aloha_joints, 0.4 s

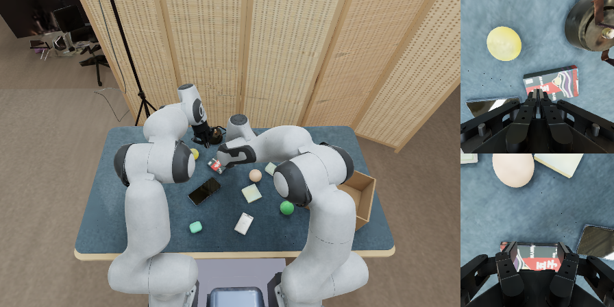R joints 13 27 13 -116 -7 145 112, 552 20 89, 3 5 -100, -79 61 1, 60. L joints 0 34 -5 -94 -13 117 -82, 627 148 125, -21 -23 -95, 64 -77 4, 1. Camera -136 39 1189, 56 -1 -83, 1 -100 2
[0.004, 0.601, -0.096, -1.649, -0.220, 2.039, -1.435, 0.02, 0.228, 0.480, 0.220, -2.021, -0.121, 2.539, 1.962, 0.71]

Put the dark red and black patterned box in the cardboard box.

[-0.012, 0.685, -0.080, -1.565, -0.256, 2.031, -1.565, 0.00, 0.228, 0.480, 0.220, -2.020, -0.121, 2.539, 1.962, 0.71]
